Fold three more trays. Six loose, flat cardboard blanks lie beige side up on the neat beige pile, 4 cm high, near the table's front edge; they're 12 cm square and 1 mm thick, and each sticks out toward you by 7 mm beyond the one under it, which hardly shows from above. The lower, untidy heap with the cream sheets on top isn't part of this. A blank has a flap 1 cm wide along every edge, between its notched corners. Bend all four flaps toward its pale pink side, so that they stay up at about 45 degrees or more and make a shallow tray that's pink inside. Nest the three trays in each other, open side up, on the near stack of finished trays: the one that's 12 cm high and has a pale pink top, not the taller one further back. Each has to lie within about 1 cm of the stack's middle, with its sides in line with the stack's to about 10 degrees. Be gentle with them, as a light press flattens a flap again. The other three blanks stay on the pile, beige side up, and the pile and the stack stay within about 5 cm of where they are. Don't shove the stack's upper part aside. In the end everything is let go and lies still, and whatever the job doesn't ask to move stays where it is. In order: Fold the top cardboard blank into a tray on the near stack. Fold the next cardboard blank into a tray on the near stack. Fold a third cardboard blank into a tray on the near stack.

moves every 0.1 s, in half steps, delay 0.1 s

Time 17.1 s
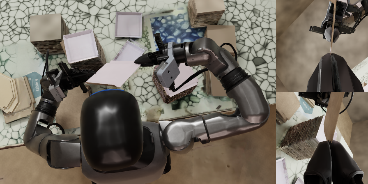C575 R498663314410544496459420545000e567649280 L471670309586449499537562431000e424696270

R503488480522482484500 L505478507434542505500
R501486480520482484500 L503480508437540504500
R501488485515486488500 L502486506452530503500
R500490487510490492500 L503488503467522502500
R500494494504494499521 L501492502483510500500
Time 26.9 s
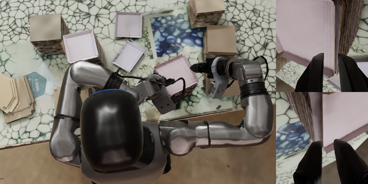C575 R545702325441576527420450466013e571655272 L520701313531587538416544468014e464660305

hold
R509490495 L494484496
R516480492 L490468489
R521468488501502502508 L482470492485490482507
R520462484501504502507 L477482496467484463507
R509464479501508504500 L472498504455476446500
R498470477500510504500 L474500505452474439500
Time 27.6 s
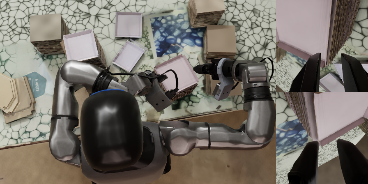C575 R547697322440575528421448467019e571656269 L515699313539587530426549454020e457664305

R484474474498512507500 L472504506453472436500
R473472474500512511500 L472500504452472434500
R469472469499516513500 L466498500454470434500
R464470466499516513500e495490453 L464492496456470433500
R456466461499518515500e490480444 L459488492459468434500
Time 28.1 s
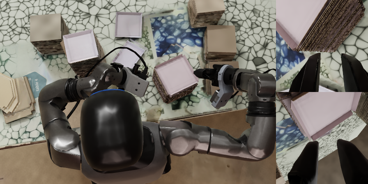C575 R545692317440571535420444477019e572658261 L506704314571569513468547418020e437686294

R450460463502520516500 L452486492459466434500
R451460471504516518500 L445486484459462434500
R457468475502512516500 L439484478461460435500
R474482488502508510500 L428484467462458437500
R487490494500504506500 L422480463465456438500
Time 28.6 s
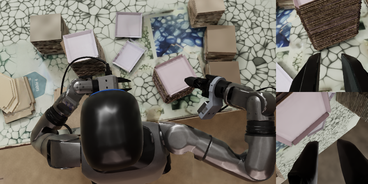C575 R536686309438566543424437487019e569655250 L493706311591536521515517403020e428700266

R496496500 L413480449463452441500
L408478442465448445500
L400476432467446450500
L398476425470444453500
L397484416470440458500e567418369
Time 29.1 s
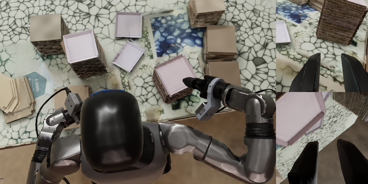C575 R535685309437565543424436487019e568655249 L471707298585513552553472420020e431695231

L398492414466438459500
L408506423462436461500
L419516430460436459500
L442528447461440457500
L457536458460444455500
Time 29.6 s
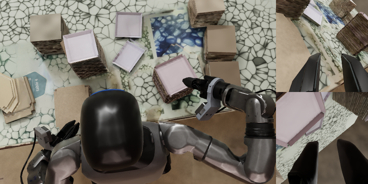C575 R535685309437565543425435487019e568654248 L450709280554514583569436466020e445679211

L478532476469458462500
L493526486476470468500
L502514493487484481500
L505506492491492488500
L505500492495496493500
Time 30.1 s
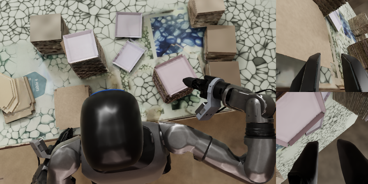C575 R535685309437565543425435488019e568654248 L445715277535520591561421494020e449676209

L506500493495498493500
L506500493498498494500
L506498493498498494500
L505498496
L504498499
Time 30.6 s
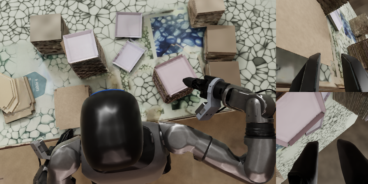C575 R535685309437565543425435488019e568654248 L445715276534521592559419496020e450676209

hold
hold
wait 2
L501502497498496494500
L500504496497492486500
L502514493493480469500
